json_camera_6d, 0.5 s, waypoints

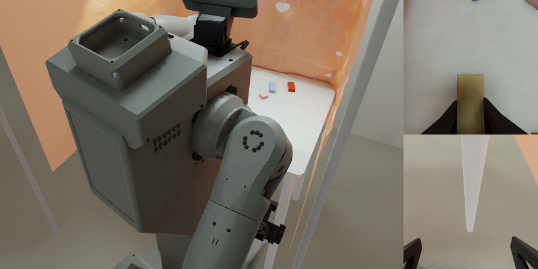R 241 322 1295, 40 0 92, 86 34 -38, 89. L 167 -303 1637, 53 76 37, -42 62 -67, 25. Base. Head 22 52. Camera 912, 0 -74 -67
{"right": {"position": [0.241, 0.322, 1.295], "rotation": [0.312, -0.941, -0.134, 0.861, 0.339, -0.378], "gripper": 0.089}, "left": {"position": [0.167, -0.303, 1.637], "rotation": [0.737, -0.199, -0.646, -0.418, 0.617, -0.667], "gripper": 0.025}, "base": [0.000, 0.000, 0.000], "head": [0.384, 0.905]}

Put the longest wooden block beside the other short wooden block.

{"right": {"position": [0.241, 0.322, 1.295], "rotation": [0.312, -0.941, -0.134, 0.861, 0.340, -0.377], "gripper": 0.089}, "left": {"position": [0.154, -0.290, 1.654], "rotation": [0.743, -0.197, -0.640, -0.416, 0.613, -0.672], "gripper": 0.021}, "base": [0.000, 0.000, 0.000], "head": [0.384, 0.904]}
